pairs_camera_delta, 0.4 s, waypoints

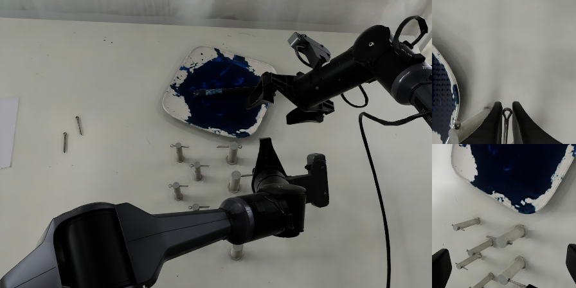R 109 -66 686, -59 31 75, 81 24 54, 99. L 99 62 709, 3 -12 99, 12 99 12, 7. Camera 716, 2 -49 -87

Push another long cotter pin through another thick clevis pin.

R: position x=+0 y=+0 z=+0 rotation rx=-0.1 ry=+0.0 rz=+0.1 grip=+1 | L: position x=-6 y=+1 z=+0 rotation rx=+0.0 ry=+0.3 rz=+0.2 grip=-5
